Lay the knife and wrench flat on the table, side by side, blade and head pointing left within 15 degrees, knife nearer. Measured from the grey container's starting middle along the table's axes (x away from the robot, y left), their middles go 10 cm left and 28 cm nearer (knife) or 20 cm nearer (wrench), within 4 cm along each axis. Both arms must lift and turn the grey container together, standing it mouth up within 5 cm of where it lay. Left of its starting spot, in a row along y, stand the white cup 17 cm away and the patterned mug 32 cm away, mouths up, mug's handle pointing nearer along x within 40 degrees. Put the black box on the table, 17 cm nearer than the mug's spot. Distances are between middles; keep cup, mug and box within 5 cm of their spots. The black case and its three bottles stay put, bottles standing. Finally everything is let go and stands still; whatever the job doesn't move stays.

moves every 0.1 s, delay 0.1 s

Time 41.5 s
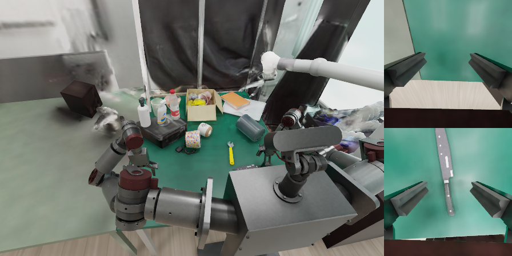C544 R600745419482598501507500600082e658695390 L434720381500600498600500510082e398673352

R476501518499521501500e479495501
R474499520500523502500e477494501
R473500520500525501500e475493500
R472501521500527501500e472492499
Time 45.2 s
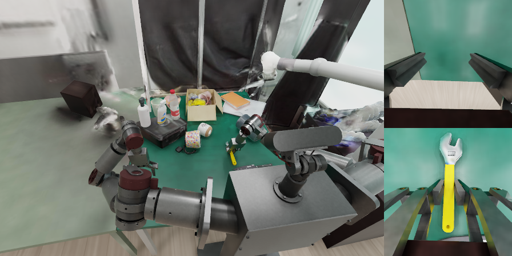C544 R563753447496594534599500511021e619683382 L434720381500600498600500510082e398673352

R500500500500499500479
R500494500
R500489500
R500486500
R499485501
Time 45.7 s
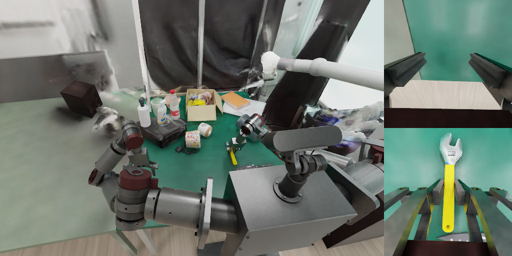C544 R563751447496594534599500512021e619682383 L434720381500600498600500510082e398673352

R499485501
R499485500
R499491500
R500497501
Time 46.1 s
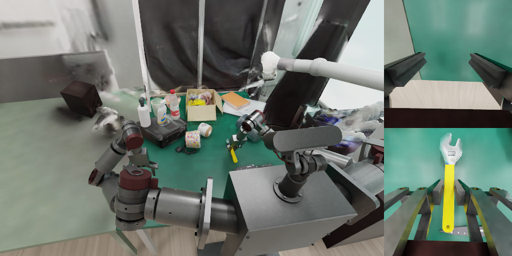C544 R563746447496594534599500511021e618681384 L434720381500600498600500510082e398673352

hold
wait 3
Re500499501
R500500502500497500490e503500503
R502500504499492499490e507500506
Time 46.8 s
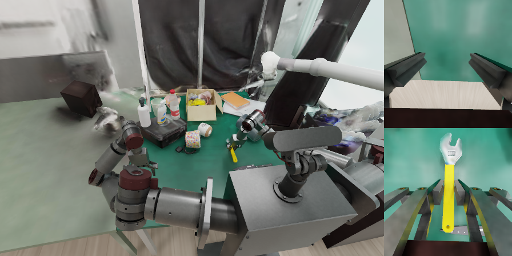C544 R563745447495594534599500513021e619680385 L434720381500600498600500510082e398673352

R504500505499489499490e511501510
R505500507499486500490e516503512
R507501507499482499490e520503514
R509502506499480499490e523503515
